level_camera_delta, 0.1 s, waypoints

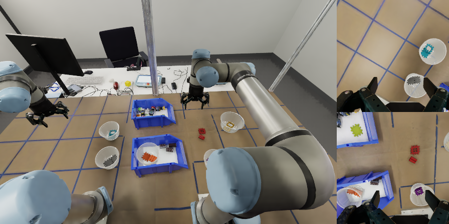R 142 574 550, 1 99 -11, 100 -1 -3, 90. L -569 552 437, -2 100 4, 81 0 58, 90. Camera 901, 0 74 68, 100 0 0

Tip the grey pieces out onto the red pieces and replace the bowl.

R426529514501484506500 L501500500500500500500
